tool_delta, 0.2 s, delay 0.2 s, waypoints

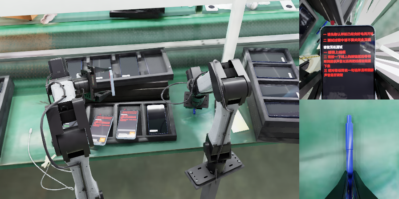R 195 969 972, 5 87 49, 99 0 -11, 9. L -149 724 854, 83 22 52, -8 -87 49, 77. Camera 991, 0 69 72, 100 0 0

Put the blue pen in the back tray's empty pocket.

R502499499500499500497 L499500500500499499473
